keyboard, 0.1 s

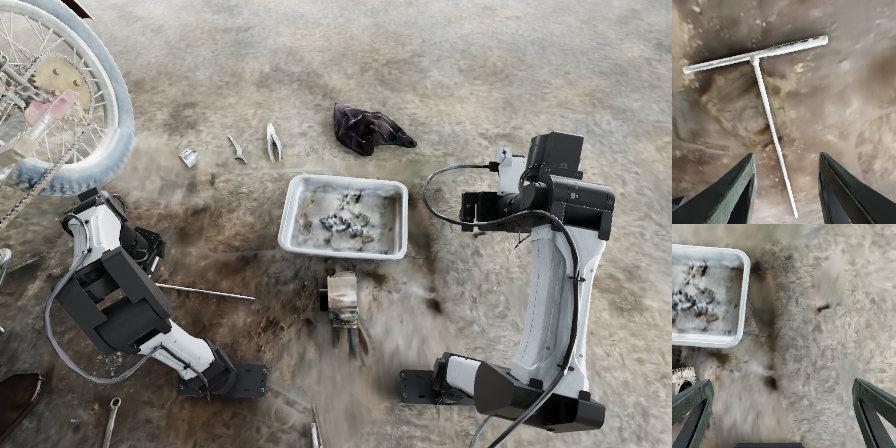R 287 557 349, 1 87 49, 100 1 -3, 98. L -453 771 345, -2 100 5, 33 -4 94, 44. Camera 884, -1 86 51, 100 1 0

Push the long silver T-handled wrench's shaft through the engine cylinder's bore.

L> a2 f4 s1 q1 x3
